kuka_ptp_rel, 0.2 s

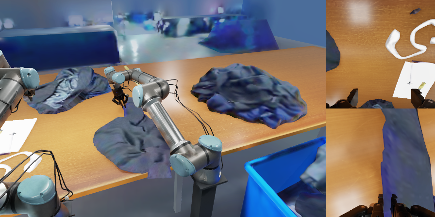R joints 104 -29 32 -86 -103 -149, 788 -108 87, -7 -25 -97, -26 -93 26, 15. L joints 71 -127 112 -103 -81 -16, 371 437 429, 48 -1 -88, 0 100 0, 88. Camera -692 138 878, 82 -32 -48, -36 -93 0

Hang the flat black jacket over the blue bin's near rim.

R: PTP_REL {A1 0.30, A2 -1.56, A3 0.32, A4 0.31, A5 -0.27, A6 1.80}
R: GRIP(0.4)
